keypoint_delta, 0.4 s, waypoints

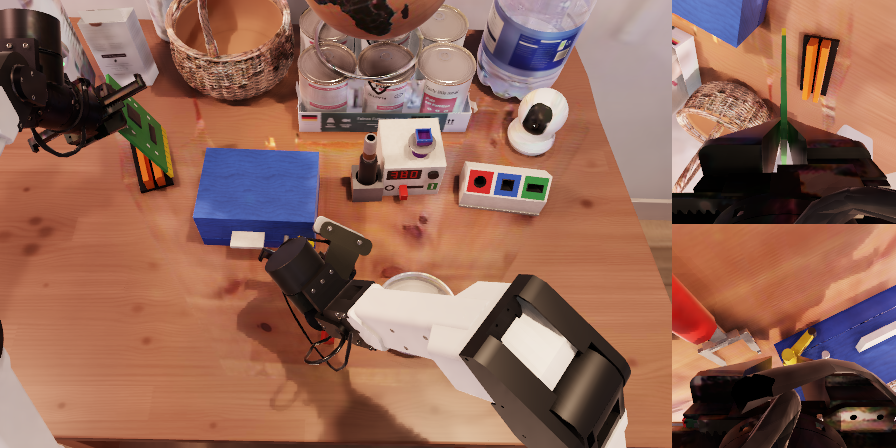R -28 743 368, -12 66 74, -89 -40 21, 24. L -296 591 494, 15 84 52, -89 34 -30, 5. Camera 778, 1 87 49, 100 -1 0

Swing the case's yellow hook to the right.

R502502501504505496495503497 L534515536424493495417510493
